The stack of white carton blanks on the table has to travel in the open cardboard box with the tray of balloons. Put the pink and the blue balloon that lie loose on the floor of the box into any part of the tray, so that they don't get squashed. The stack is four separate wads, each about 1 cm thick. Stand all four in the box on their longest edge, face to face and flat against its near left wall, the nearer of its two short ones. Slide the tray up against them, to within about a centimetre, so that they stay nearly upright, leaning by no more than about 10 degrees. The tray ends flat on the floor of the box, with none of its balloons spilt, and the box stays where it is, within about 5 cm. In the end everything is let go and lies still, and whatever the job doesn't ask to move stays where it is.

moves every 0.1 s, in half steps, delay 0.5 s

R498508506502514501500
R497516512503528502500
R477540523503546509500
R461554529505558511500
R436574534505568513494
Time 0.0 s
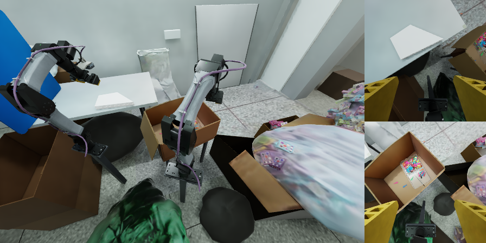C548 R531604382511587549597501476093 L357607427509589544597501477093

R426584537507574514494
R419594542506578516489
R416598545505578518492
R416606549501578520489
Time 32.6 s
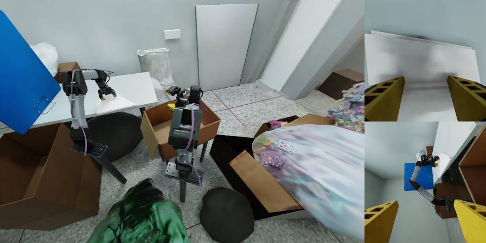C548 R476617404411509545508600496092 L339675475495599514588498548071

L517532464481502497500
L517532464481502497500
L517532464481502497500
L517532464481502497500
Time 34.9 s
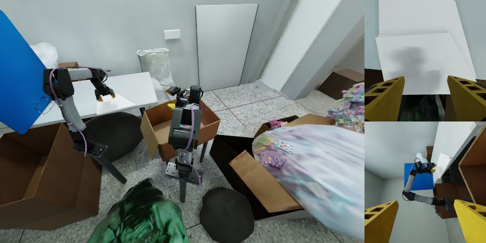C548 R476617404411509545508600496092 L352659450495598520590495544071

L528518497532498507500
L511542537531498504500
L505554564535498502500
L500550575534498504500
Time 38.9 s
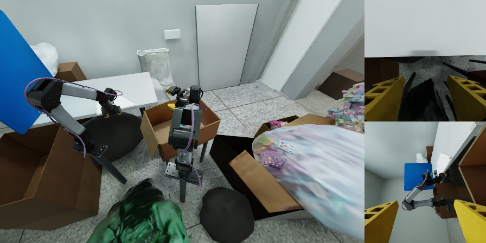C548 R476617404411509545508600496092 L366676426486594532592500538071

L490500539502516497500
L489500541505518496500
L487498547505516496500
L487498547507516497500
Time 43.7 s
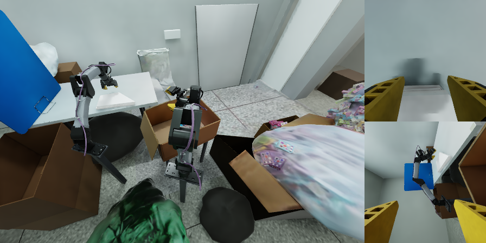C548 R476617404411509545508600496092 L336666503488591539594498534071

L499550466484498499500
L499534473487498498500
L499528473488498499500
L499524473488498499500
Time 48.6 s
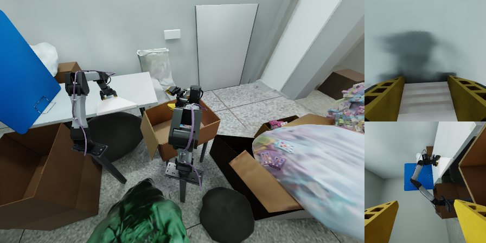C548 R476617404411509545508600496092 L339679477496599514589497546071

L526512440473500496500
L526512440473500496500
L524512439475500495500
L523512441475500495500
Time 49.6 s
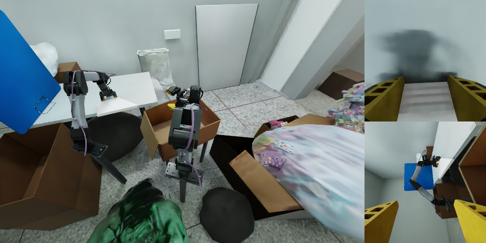C548 R476617404411509545508600496092 L340679474496599513588497547071

L510510456481502497500
L497506493496502499500
L484500530511502502500
L483498525508500503500
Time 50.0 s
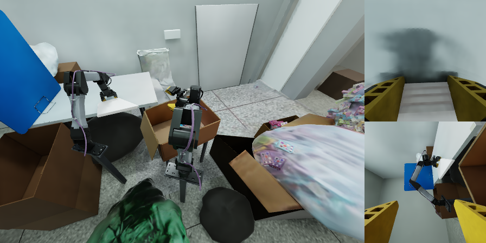C548 R476617404411509545508600496092 L341679473496599511588498547071

L483496518503500502500
L479482520504498505500
L477468520504496508500
L473438525508496510500
L470414530512496515500
L469394528518500524500
L470380523521504533500
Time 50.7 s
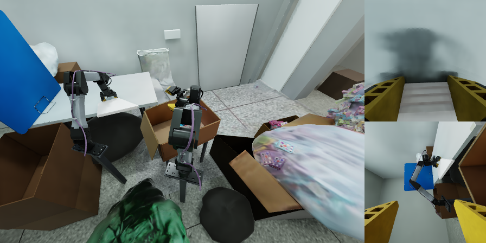C548 R476617404411509545508600496092 L341679473497599511588498547071

L481376507525516548500
L488360499533526558500
L502368475532540570500
L509382470532548577500
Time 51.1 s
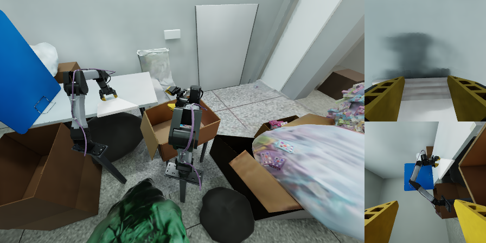C548 R476617404411509545508600496092 L341674475496599511588498547071

L511400462530550581508
L514406461532552582508
L516402462534550581509
L521394466537550581505
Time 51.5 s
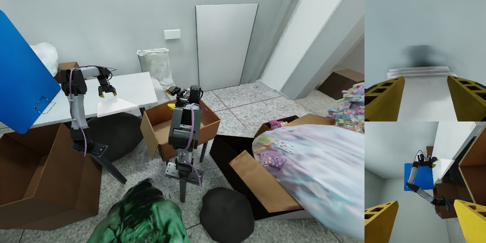C548 R476617404411509545508600496092 L344664470481597515592512538071

L527398470541548579507
L531410468543546575505
L535436463547542573508
L537454460549540570505
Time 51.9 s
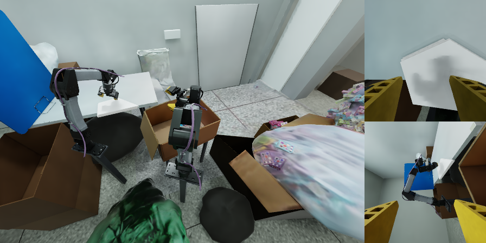C548 R476617404411509545508600496092 L353657455458587527591541508080

L541476460551538564500
L547488462552536555500
L545492480551530542500
L543494493546526531500
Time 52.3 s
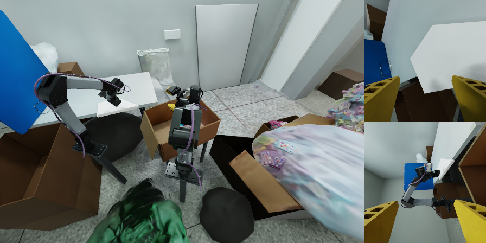C548 R476617404411509545508600496092 L361653441445567550570569483089

L530492516543516519500
L521492529538510511500
L513486538537504506500
L509484540535502502500
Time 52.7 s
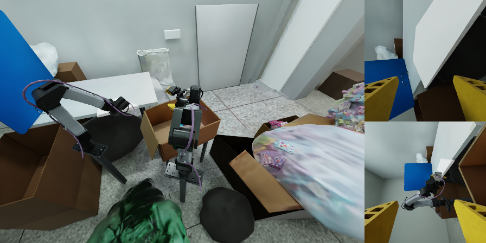C548 R476617404411509545508600496092 L369662427447544572536589472092

L501484537533498501500
L495484533529496500500
L491482528524492500500
L491482520520490499500
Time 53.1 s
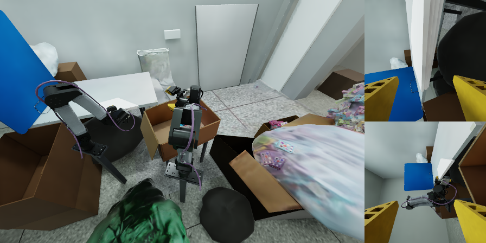C548 R476617404411509545508600496092 L371671424454532583516595472092

L494474520521488495500
L495472518519488493500
L493470517519488493500
L493472514518488495500
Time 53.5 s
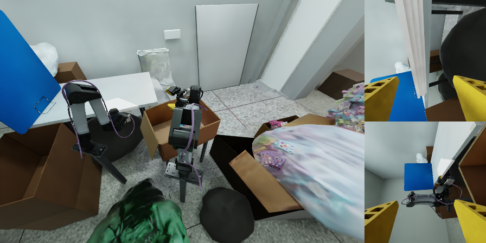C548 R476617404411509545508600496092 L371677425457527586506596473092

L493474514516488494500
L493474514516486494500
L494476513515488496500
L499478512513492495500
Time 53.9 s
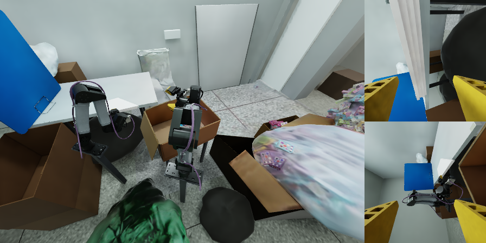C548 R476617404411509545508600496092 L371678426458525587505597474092

L503484509511494495500
L503492507505498496500
L502498504
hold
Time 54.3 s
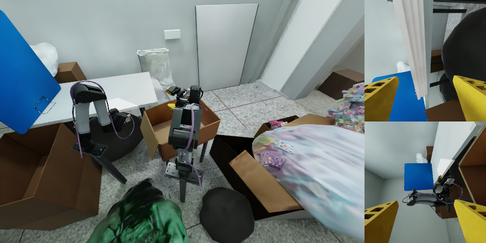C548 R476617404411509545508600496092 L370677426456523587506597477092

hold
hold
L505498511500504500500
L508494520501508498500
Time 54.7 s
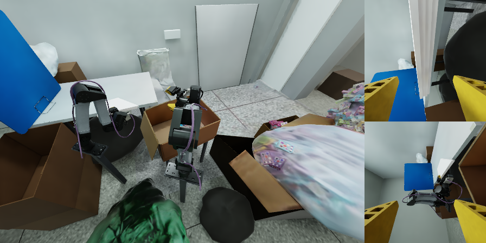C548 R476617404411509545508600496092 L370674428453520586509598482092

L503496536499512497500
L500496546499516497500
L497500554498516496500
L498502557497518498500
L500502558498518496500
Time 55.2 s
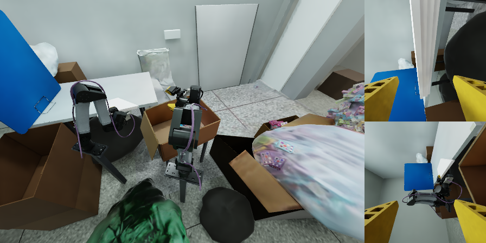C548 R476617404411509545508600496092 L369674428453519586508598483092

L497504554496518495500
L501504542498516496500
L503502531499512494500
L513502521501512496488
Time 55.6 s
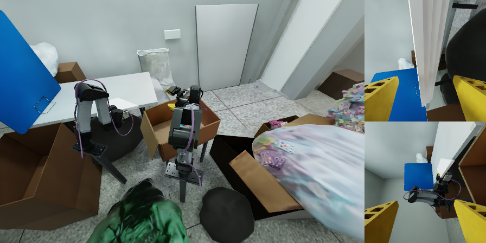C548 R476617404411509545508600496092 L365674434452519586508598482092

L514502515499512497488
L515504510499512497493
L516502508499510497500
L516502508499510494500
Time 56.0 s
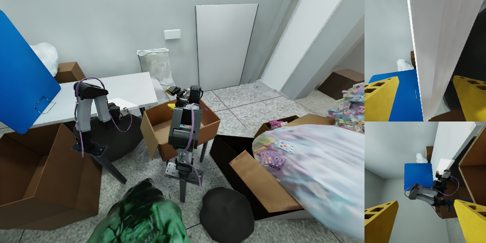C548 R476617404411509545508600496092 L361674440452521585508598481092

L514502507499510494500
L513500506498508496486
L508496503496506499486
L504488501497502501479
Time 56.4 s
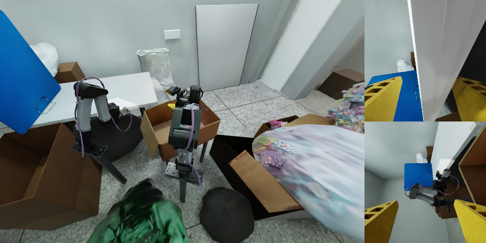C548 R476617404411509545508600496092 L361674441453521586508598481080

L503478499497502501485
L500470500501500498479
L500466500504500498485
L497468501507498497474
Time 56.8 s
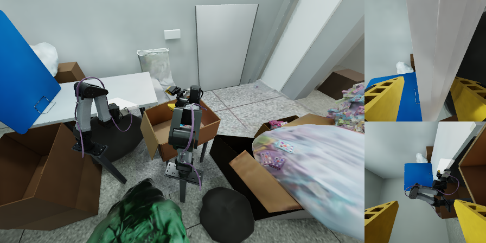C548 R476617404411509545508600496092 L362675442456522587508598480070

L497476498504498498480
L495484497503498499482
L496488495502498501483
L496490495502498501483
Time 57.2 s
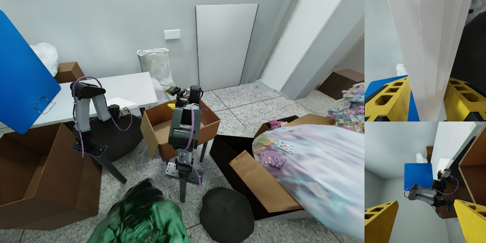C548 R476617404411509545508600496092 L363674443458524588507597477043

L496490495
L496490495
L496492495
L494498494
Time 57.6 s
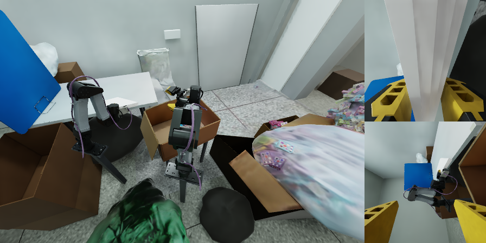C548 R476617404411509545508600496092 L363671443458522588508597479038

L494502494
L496502495
L496502495
L496502495
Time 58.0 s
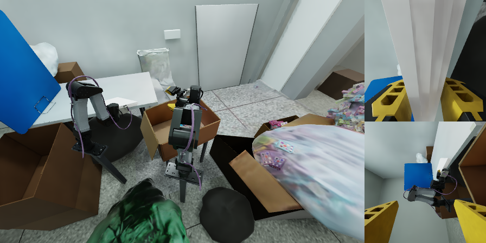C548 R476617404411509545508600496092 L363670443458522588509598480037

L495502497
L495502497
L497502498
L497502498
L497502498
L497502498
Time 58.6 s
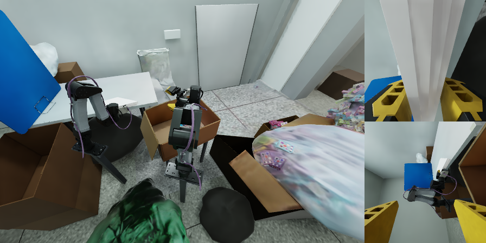C548 R476617404411509545508600496092 L363670443458522588509598481036

L497502498
L497502498
L497502498
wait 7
L498502496494500501490
L496502495491500503490
L496492492487498505490
L497484491486500507490
L500464490487500505490
L504446491488502504490
L517424500495508497490
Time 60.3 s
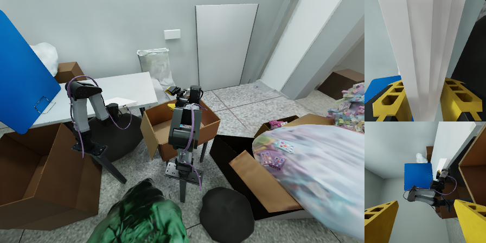C548 R476617404411509545508600496092 L363669442458521588509598480036

L533404512506514487490
L567394533517528475490
L598388552522542464490
L634388566526560455490
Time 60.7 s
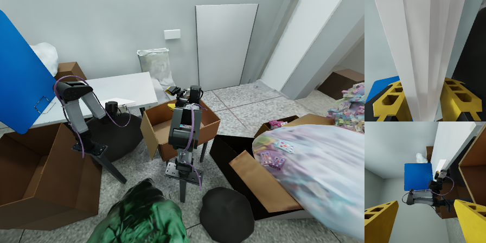C548 R476617404411509545508600496092 L361666440456526586504596473036

L656386572530574448490
L671390568531584446490
L682386563534590446490
L685372551537594445490
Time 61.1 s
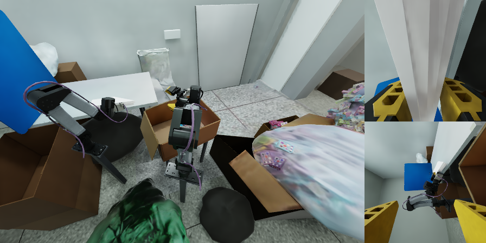C548 R476617404411509545508600496092 L361657438458530586501594467035

L687358545543594444490
L684344531547596445490
L682332520550598444490
L675322502554598445490
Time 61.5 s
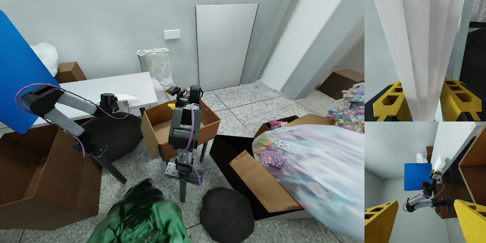C548 R476617404411509545508600496092 L376654442487536592505593464035

L666312490557598444490
L653308473560600447490
L643306459561602449490
L629306445564602452490
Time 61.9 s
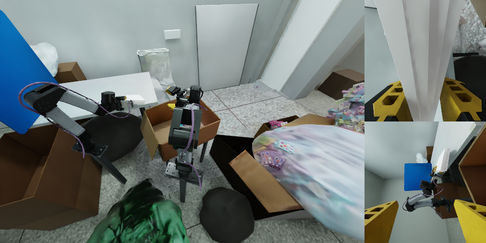C548 R476617404411509545508600496092 L395654444526539588504591459035

L618310433566604453490
L601320419566604456490
L587332407569604459490
L567344401566600463490
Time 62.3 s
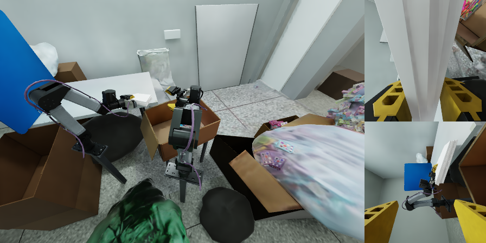C548 R476617404411509545508600496092 L412649441561530573503591460035

L553358401567596466490
L538372412562582469490
L527388424557572473490
L519402443550554476490
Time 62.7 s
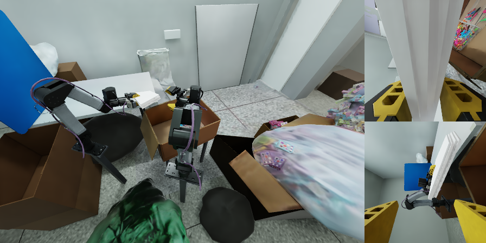C548 R476617404411509545508600496092 L425641433587516546501594466035

L513414460546542478490
L509422472540532481490
L507426478537526481490
L507428483536522483490
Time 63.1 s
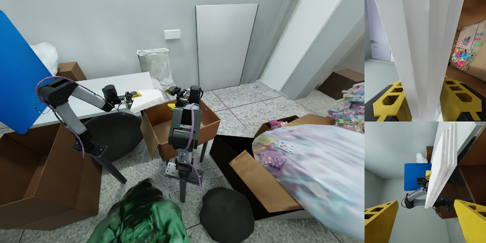C548 R476617404411509545508600496092 L432633423599503515500597477035

L506428485534520482490
L505436486530518484490
L500452486525514488490
L500472486517510492490
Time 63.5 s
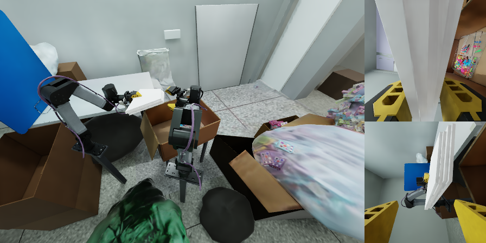C548 R476617404411509545508600496092 L433631419600500503501598482035

L500486490511506495490
L501492496505502496490
L500496500
L499498504
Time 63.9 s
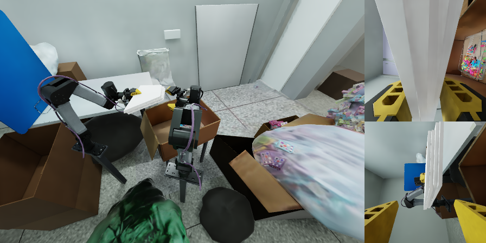C548 R476617404411509545508600496092 L434624418600495497505600491035

L501500506
L501502506
L501502506
L501502506
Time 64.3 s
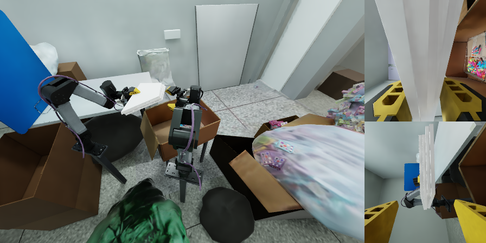C548 R476617404411509545508600496092 L434622416599492491507600498035

L501502506
L501502506
L501502506
L502502504
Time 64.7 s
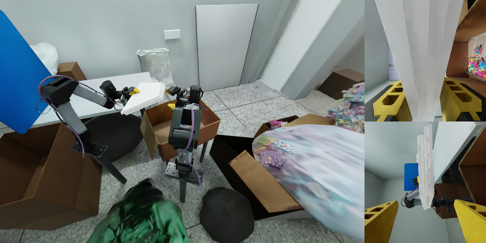C548 R476617404411509545508600496092 L434621416599492491508600498035

L501502503
hold
hold
hold
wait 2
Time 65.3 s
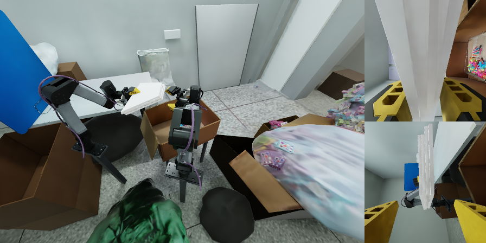C548 R476617404411509545508600496092 L434621416599492491508600497035

hold
R492498512500502500500
R484496523503504499500
R464498539
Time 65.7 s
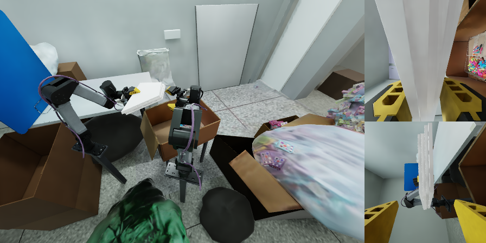C548 R476617404411509545508600496092 L434621417599492492508600497035

R446496548
R437492549
R442486550507504500500
R446484543509504501500
R450484538509502501500
R461484529507502500500
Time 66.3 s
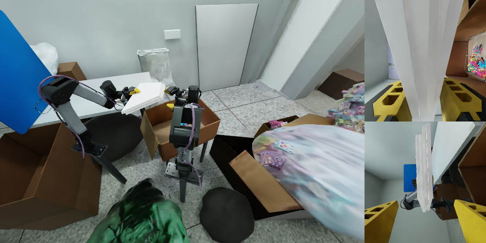C548 R473619407411510545508599494092 L434621417599492493508600497035

R470484523507500500500
R483482518509502501500
R491484513506502502500
R495484511506502502500
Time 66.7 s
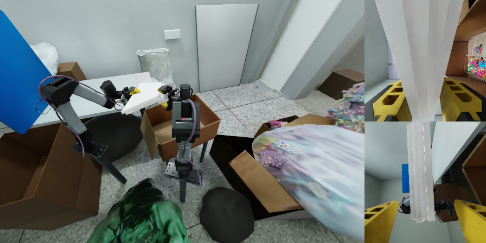C548 R462621412411511544509599493092 L434621417599492493508600497035

R494484508506500502500
R494486508506500502460
R494484508506500502460
R494486508506500502460
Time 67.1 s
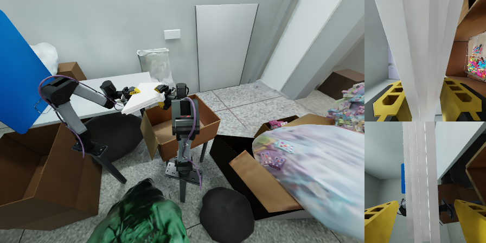C548 R458621414411511543509599494092 L434621417599492493508600497035

R497490505504500501467
R498494503503500499477
R499498502503500499485
R499498502502500501485
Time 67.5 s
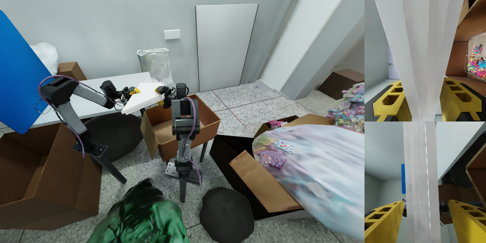C548 R458621414411511544509599494063 L434621417599492493508600497035

R499498502502500501486
hold
hold
hold
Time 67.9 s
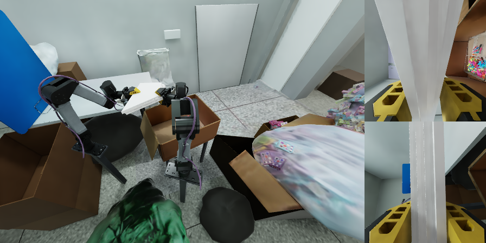C548 R458619415411510544509600495035 L434621417599492493508600497035

hold
L500500500500500500521
L500500500500500500521
L500502500500500500516
R502488494 L500506500
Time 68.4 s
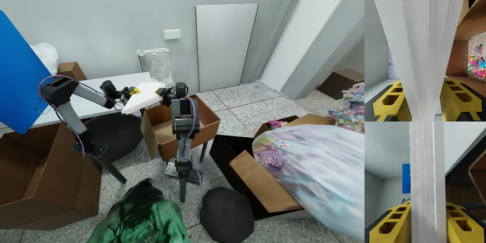C548 R458619415411509544508600496035 L434621417599492493508600497035

R502486494 L500506500
R502486494 L500506500
R502488494 L491504496499504502537
R502488494 L481502492499506502537
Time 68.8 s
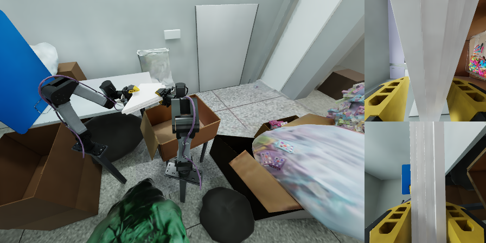C548 R457621416411510545509599494035 L434621417599491493509600498055

R502488494 L461504490496508502518
R502488494 L440510488495510504500
R502488494 L422506493487506505500
R501488496 L415500500481504507500
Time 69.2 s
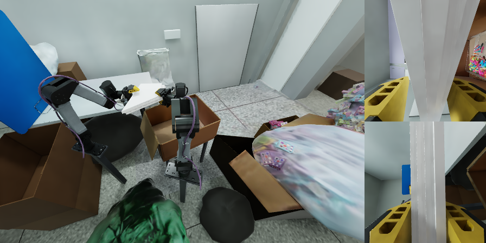C548 R457621416411510545509599494035 L434621417599491493509600498065

R501498503504502491490 L413472507476496508500
R501510513504508483490 L416450510470492509500
R503514528507514468490 L426432506470488509500
R502512543509518458490 L438428506470488509500
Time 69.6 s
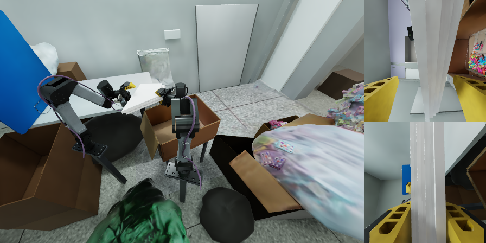C548 R457621416411510545509599494035 L427621419599491495509600499092

R501500549518518442490 L458438505477492506500
R501498549520518431490 L470452501483496503500
R504500537519512421490 L486486500483500503500
R506506526518508416490 L494504501481504504500
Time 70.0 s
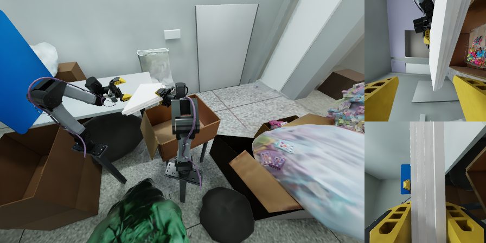C548 R458621416412513545512599495035 L413612422600491504509600497092

R514512512513502412490 L497508501483506503500
R517518500511498413490 L497506501486506503500
R522530489505492411490 L497504501486506503500
R526540484500486411490 L500504500488506504500
